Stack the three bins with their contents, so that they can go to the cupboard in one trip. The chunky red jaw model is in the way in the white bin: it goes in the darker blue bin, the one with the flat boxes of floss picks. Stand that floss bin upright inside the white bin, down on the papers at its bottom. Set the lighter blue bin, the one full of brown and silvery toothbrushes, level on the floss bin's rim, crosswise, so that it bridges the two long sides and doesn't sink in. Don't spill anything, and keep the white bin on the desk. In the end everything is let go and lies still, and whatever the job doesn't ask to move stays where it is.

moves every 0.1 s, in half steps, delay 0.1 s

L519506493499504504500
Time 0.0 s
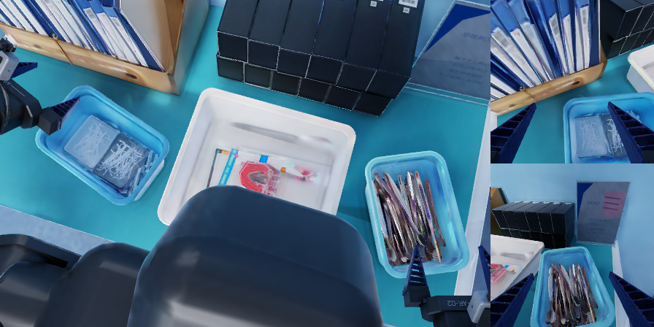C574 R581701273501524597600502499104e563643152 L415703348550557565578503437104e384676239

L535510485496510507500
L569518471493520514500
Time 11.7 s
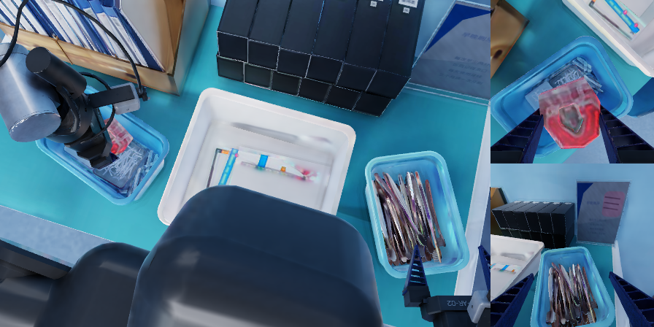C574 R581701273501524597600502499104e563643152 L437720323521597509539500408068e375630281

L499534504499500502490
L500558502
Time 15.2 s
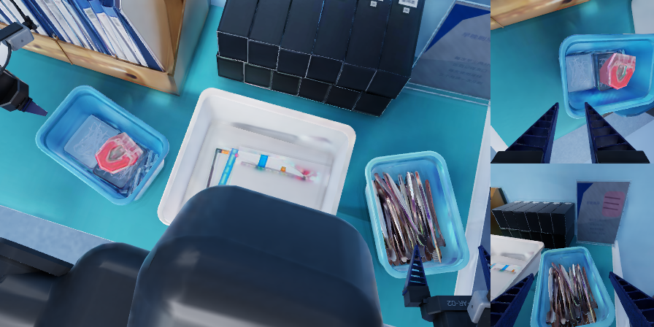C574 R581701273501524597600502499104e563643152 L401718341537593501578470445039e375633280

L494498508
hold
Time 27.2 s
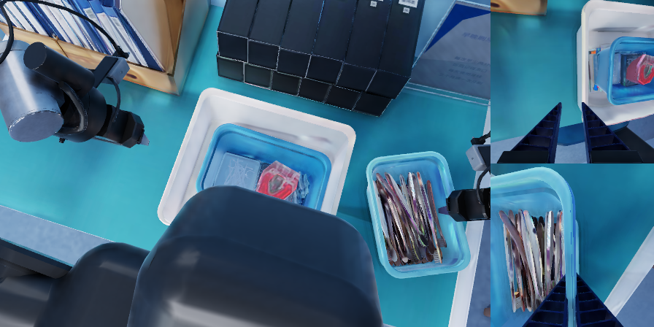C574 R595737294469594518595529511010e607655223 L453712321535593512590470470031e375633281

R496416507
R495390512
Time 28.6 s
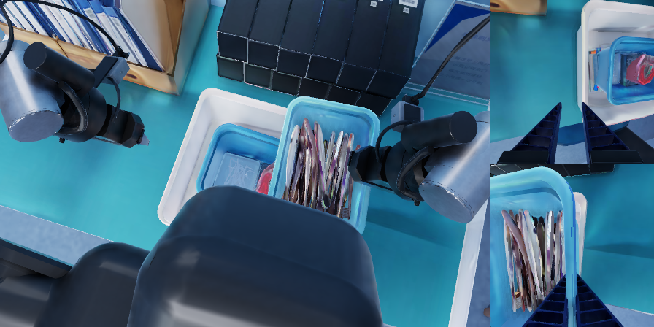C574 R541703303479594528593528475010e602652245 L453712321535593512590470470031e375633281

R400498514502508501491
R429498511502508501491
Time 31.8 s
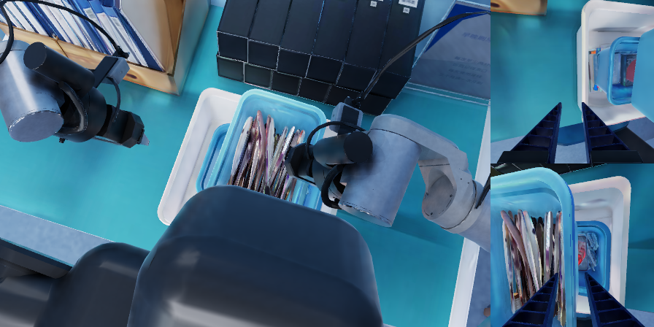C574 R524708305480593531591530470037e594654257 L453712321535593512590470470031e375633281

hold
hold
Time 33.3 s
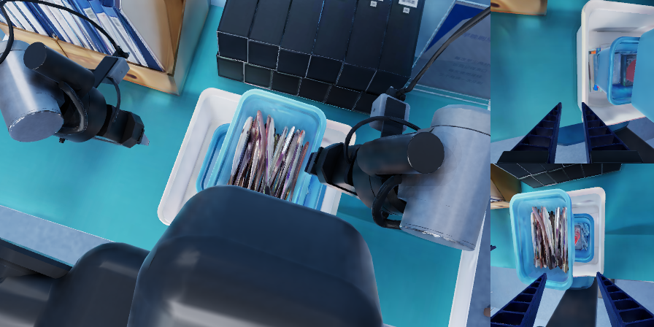C574 R531677295480593531591529470069e601631253 L453712321535593512590470470031e375633281

hold
hold
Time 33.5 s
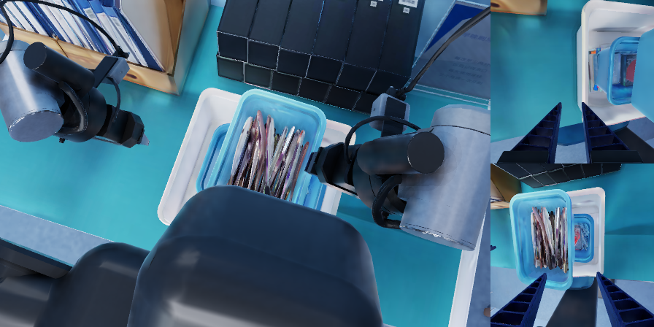C574 R531677295480593531591529470069e601631253 L453712321535593512590470470031e375633281

hold
hold
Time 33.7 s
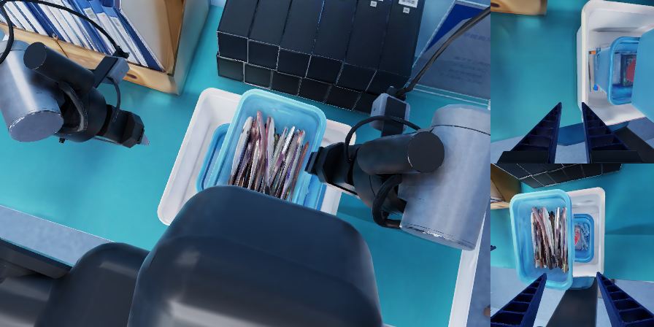C574 R531677295480593531591529470069e601631253 L453712321535593512590470470031e375633281

hold
hold
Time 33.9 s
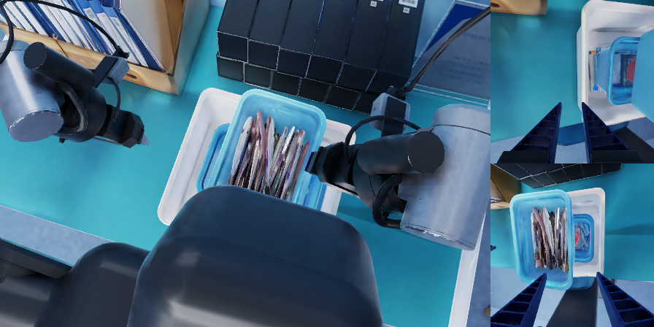C574 R531677295480593531591529470069e601631253 L453712321535593512590470470031e375633281

hold
hold
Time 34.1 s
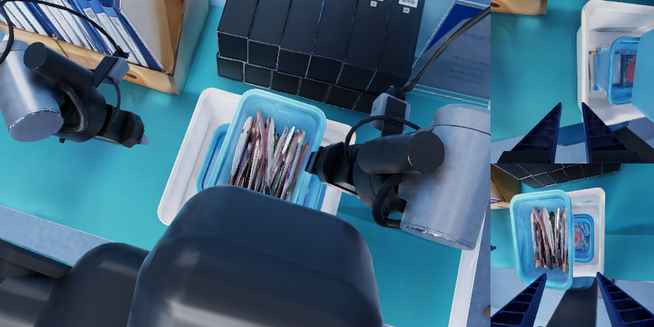C574 R531677295480593531591529470069e601631253 L453712321535593512590470470031e375633281

hold
hold
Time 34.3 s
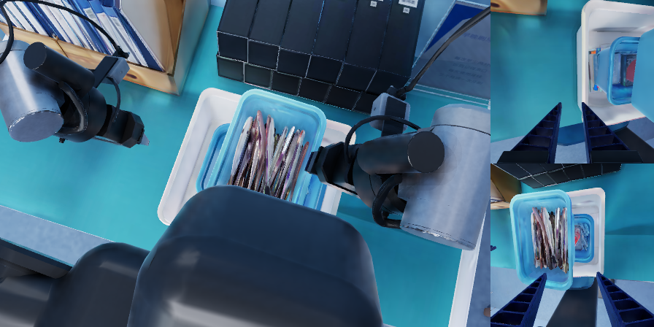C574 R531677295480593531591529470069e601631253 L453712321535593512590470470031e375633281

hold
hold
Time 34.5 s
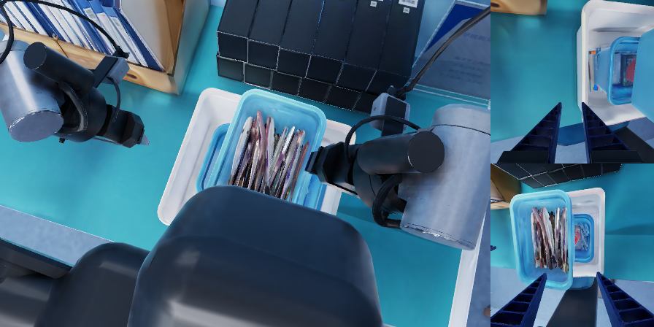C574 R531677295480593531591529470069e601631253 L453712321535593512590470470031e375633281

done
